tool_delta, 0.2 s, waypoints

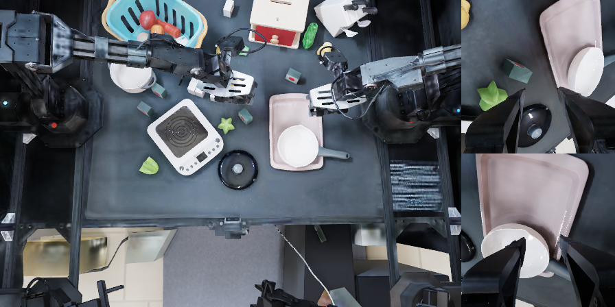R 230 951 282, -28 96 -6, 94 29 16, 33. L 30 918 301, 48 88 -7, 84 -48 -27, 33. Camera 1036, 0 98 17, 100 0 0

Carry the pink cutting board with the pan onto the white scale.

R484528505496495514499 L495529515506496489499
